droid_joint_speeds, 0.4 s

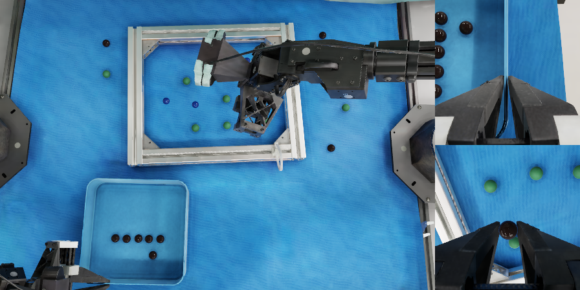R joints -10 8 19 0 49 4, 73 -56 109, 5 23 -97, 97 -23 -1, 14. L joints -65 8 44 -104 -44 54, -258 193 62, 0 -73 -68, -100 0 0, 3. Camera -159 11 791, 21 -3 -98, 2 -100 3

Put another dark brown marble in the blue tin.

[0.27, 0.19, -0.28, -0.11, -0.02, 0.31, 1.00, 0.00, 0.00, 0.00, 0.00, 0.00, 0.00, 1.00]
